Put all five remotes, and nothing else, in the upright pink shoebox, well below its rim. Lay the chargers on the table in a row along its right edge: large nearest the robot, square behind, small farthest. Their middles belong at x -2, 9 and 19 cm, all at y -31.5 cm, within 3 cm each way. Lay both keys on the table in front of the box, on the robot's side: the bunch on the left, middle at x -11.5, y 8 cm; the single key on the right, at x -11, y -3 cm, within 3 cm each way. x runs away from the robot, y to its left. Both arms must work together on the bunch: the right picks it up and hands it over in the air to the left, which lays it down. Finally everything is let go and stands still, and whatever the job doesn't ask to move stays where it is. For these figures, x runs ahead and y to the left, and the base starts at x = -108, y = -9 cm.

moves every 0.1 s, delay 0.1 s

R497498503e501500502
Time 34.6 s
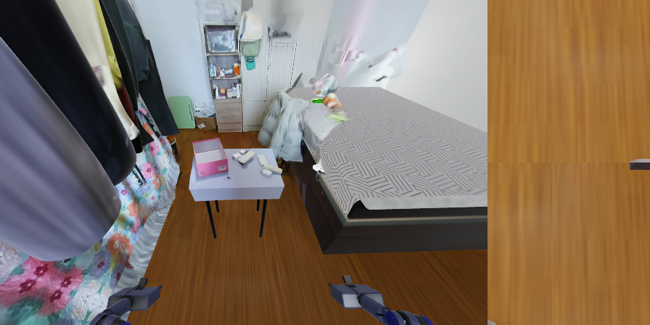C539 R608726309500585553600499501082e611646185 L394729308501585552600499501082e391645185 E500540

R488492514501497501500e502502510 L503498504
R477486524502492503500e504504518 L503497504
R467477535503489504500e507505527 L502498503
R458468542504486505500e510505536 L502499502
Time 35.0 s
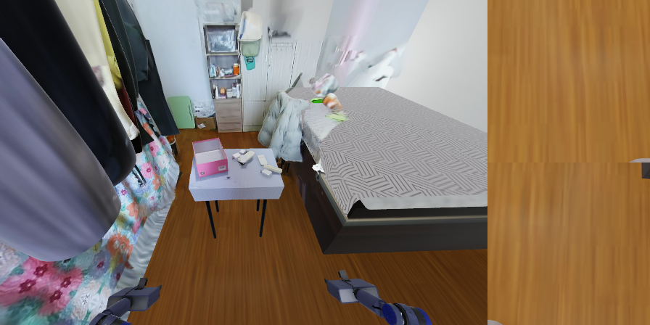C539 R602723315494585553600502508082e613646190 L394729308501585552600499501082e391645185 E500540

R451460546504482505500e512504544
R445452547505479504500e514502551
R442444546506475503500e517498557
R440437541506472503500e519493563
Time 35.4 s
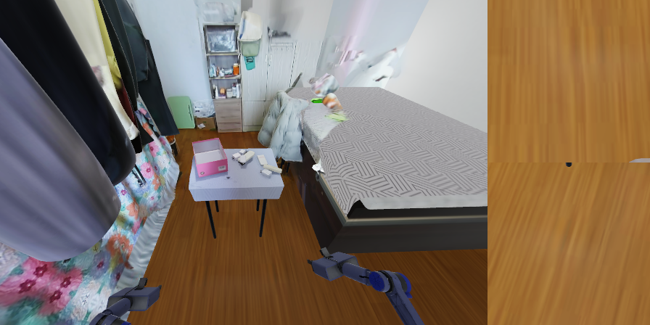C539 R581706332473581553593507536082e619647209 L394729308501585552600499501082e391645185 E500540

R442432534506470502500e520487566
R445428524507467499500e521481568
R452426515508465497500e522474568
R461427505508464496500e524467567
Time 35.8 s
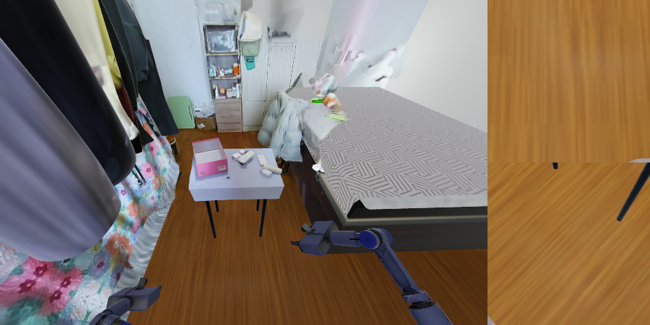C539 R557678343450576541566504575082e628641235 L394729308501585552600499501082e391645185 E500540

R470428497508464494500e525459565
R481431489508464492500e525453561
R494435482507464491500e524447555
R505439478507464490500e524443549
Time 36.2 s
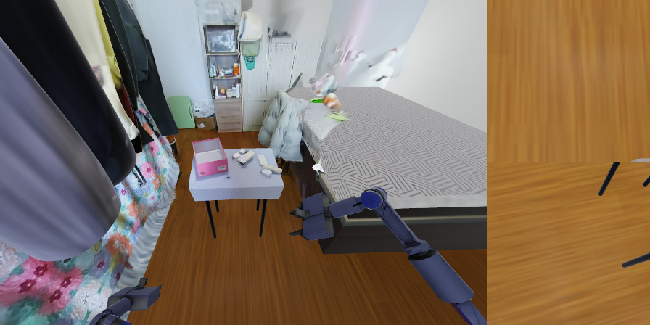C539 R546650340441579518517491598082e638623261 L394729308501585552600499501082e391645185 E500540

R515442475506466489500e524439542
R524444473505468488500e523436535
R531446473504470489500e522436527
R535449473502472490500e521438519
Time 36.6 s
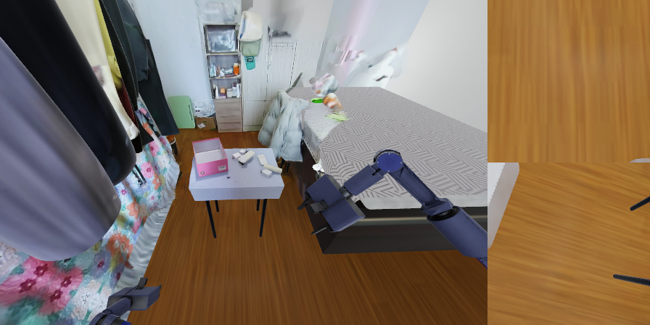C539 R554626328450587495466485593082e648599277 L394729308501585552600499501082e391645185 E500540

R538451473501475490500e519440513
R539453474501477491500e518444507
R538456475500479492500e517449502
R536460476499482493500e515454498
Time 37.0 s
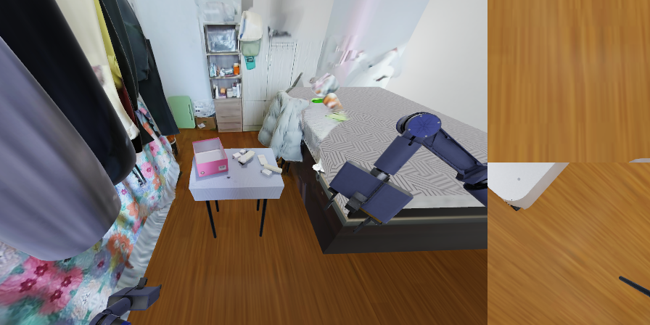C539 R570606316467592480432492573082e657575282 L394729308501586552600499501082e391645185 E500540

R532464479499485494500e513461496
R527470482499488496500e511468494
R521476485499491497500e509475494
R515482490500494498500e506482496
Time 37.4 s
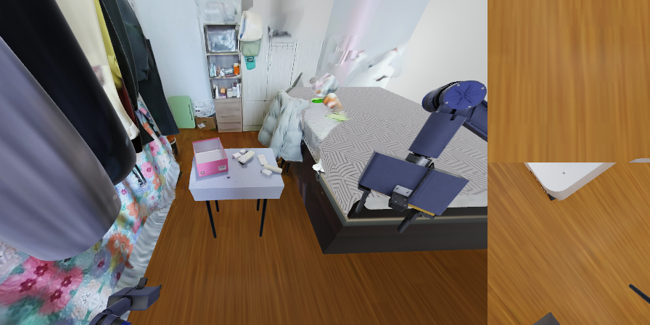C539 R583592306479594472418499557082e662560280 L394729308501586552600499501082e391645185 E500540

R508490494500496499500e503489498
R502496498e500495500
hold
hold
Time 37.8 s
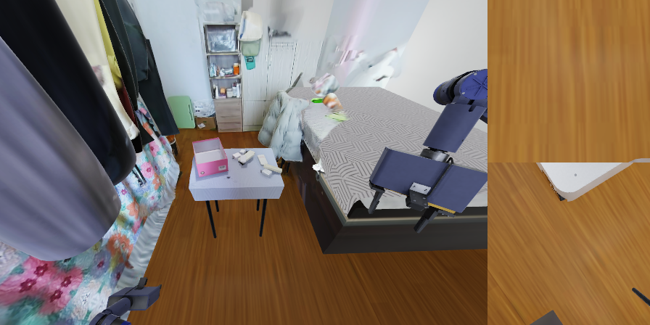C539 R587589304481594470416500553082e663556279 L394729308501586552600499501082e391645185 E500540

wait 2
L504495502501501500500e499500500
L517481508502504501500e495500502
L534462514503509502500e490499505
L550447514505513502500e486499506
